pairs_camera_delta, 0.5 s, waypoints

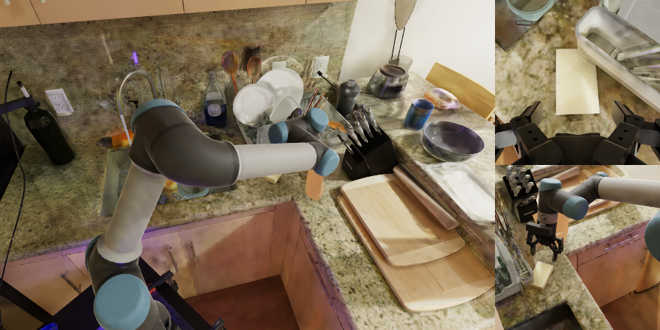R 122 -2 1114, -34 50 80, 55 -58 60, 82. Camera 854, 0 -72 -69

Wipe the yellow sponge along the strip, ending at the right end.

position x=-8 y=+39 z=+42 rotation rx=+0.1 ry=-1.5 rz=-0.7 grip=+1
